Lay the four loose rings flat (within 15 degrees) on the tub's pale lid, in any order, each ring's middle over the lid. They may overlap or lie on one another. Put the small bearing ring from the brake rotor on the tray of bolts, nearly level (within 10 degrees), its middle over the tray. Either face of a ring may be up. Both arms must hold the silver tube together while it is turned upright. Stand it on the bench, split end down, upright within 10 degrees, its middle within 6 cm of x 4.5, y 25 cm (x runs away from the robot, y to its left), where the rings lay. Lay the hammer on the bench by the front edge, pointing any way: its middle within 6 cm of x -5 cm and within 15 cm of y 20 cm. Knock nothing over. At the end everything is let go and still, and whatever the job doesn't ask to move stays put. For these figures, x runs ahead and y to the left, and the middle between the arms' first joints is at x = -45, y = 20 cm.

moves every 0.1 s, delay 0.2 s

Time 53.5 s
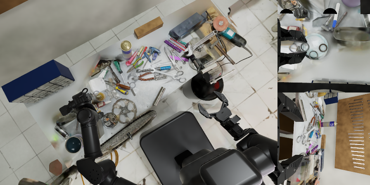C584 R602738272440527575578498563108e685683159 L422765262493599509450489586033e469686180

hold
L501501500499501500514
L501500500499501500510
L500499500500500500507
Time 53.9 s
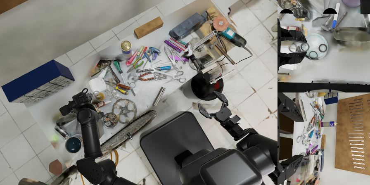C584 R602738272440527575578498563108e685683159 L423765262493599508450489586035e469686180

L499498500
L500480500
L501462501502500501500
L503447506507500503505
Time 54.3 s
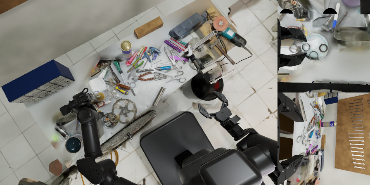C584 R602738272440527575578498563108e685683159 L423763262494600507450491586042e468684179

L507444506510501504505
L510442507512501504507e489494471
L511442506513501504505e492495474
L519446508512501503500
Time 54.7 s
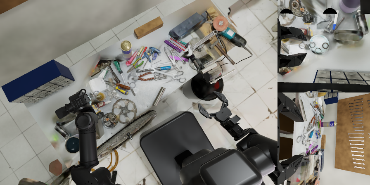C584 R602738272440527575578498563108e685683159 L425741264488597519451477584046e464680170

L523449509511500503500
L530461512508501502500
L531473512505500501500
L534485513
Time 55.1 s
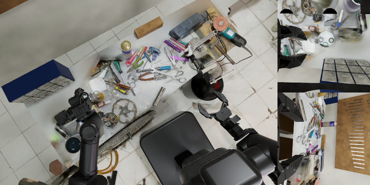C584 R602738272440527575578498563108e685683159 L435721267484593534451463579049e463678166

L534492513
L534499512499500498500
L533503511e503491518
L532507511499500498500e503490518
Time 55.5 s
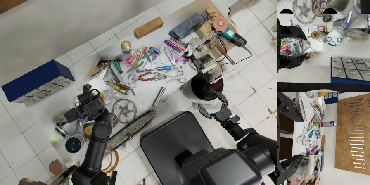C584 R602738272440527575578498563108e685683159 L447718272485593534450463578049e463678170

L530508511498500499500
L531512511497500498500
L529516510497500497500
L526519509496499497500
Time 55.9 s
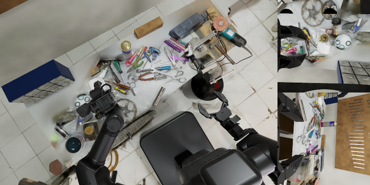C584 R602738272440527575578498563108e685683159 L460722277488594532449467579049e466677178

L525522508496499496500e509498519
L525524508496499496500e509498518
L520521508496499498500
L522525507496500497500
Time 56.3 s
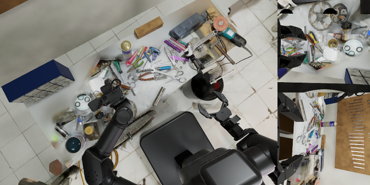C584 R602738272440527575578498563108e685683159 L472731281494596527446474580049e470678187

L520528506496499496500
L519529506496499496500
L519529506496499496500
L518529505495500496500
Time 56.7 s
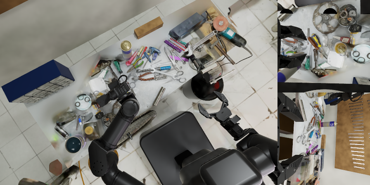C584 R602738272440527575578498563108e685683159 L480740284498598522445481581049e475681192

L518529506495500496500
L518529506496499496500
L519530506496499496500
L510518503497500498500
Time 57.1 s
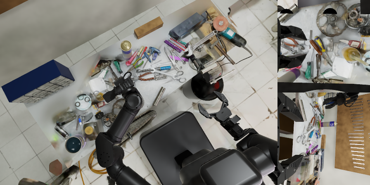C584 R602738272440527575578498563108e685683159 L488752286504599516443489582049e480686198

L508515503498500498500e512512505
L510517504498499498500e514513506
L514520502497499497500
L506510502
